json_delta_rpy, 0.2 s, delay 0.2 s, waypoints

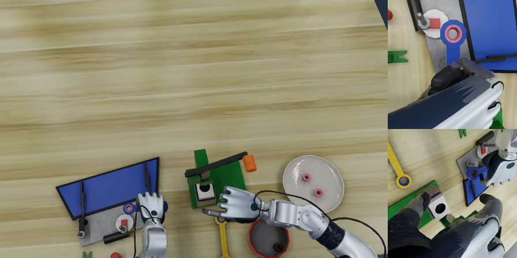R 220 -4 231, 12 53 -84, 20 81 55, 58, tips 17 60 138, 18 132 135, -1 78 86, -15 79 84, -29 84 78. L 268 175 102, 11 21 -97, 99 2 11, 15, tips -4 85 130, -7 113 131, 4 82 83, 18 84 81, 32 88 73. Camera 71 45 1030, 43 0 -90, -5 -100 -2

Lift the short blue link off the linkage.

{"right": {"position": {"x": -11.3, "y": -15.5, "z": 82.4}, "rotation": {"roll": 16.7, "pitch": 22.6, "yaw": 1.2}, "grip": 0.67, "thumb": {"thumb_x": -0.1, "thumb_y": 0.2, "thumb_z": 0.0}, "index": {"index_x": -0.1, "index_y": -0.3, "index_z": 0.0}}, "left": {"position": {"x": -21.3, "y": -64.1, "z": -14.4}, "rotation": {"roll": 4.3, "pitch": -2.7, "yaw": -28.3}, "grip": 0.00, "index": {"index_x": 0.1, "index_y": -0.3, "index_z": -0.1}}}
